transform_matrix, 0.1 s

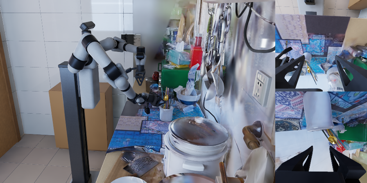R 474 27 154, 78 53 -32, -52 84 13, 51. L 311 181 230, 1 0 -100, -2 100 0, 89. Camera 451 -1475 765, -9 93 -34, 100 10 0
right matrix: -0.340 -0.521 0.783 0.474 -0.071 0.844 0.532 0.027 -0.938 0.126 -0.324 0.154; gripper: 0.051
left matrix: -1.000 -0.018 0.015 0.311 -0.018 1.000 0.000 0.181 -0.015 -0.001 -1.000 0.230; gripper: 0.089

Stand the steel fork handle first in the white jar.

right matrix: -0.596 -0.330 0.732 0.460 -0.047 0.924 0.379 -0.017 -0.802 0.191 -0.567 0.130; gripper: 0.025
left matrix: -1.000 -0.018 0.015 0.312 -0.018 1.000 0.000 0.183 -0.015 -0.001 -1.000 0.230
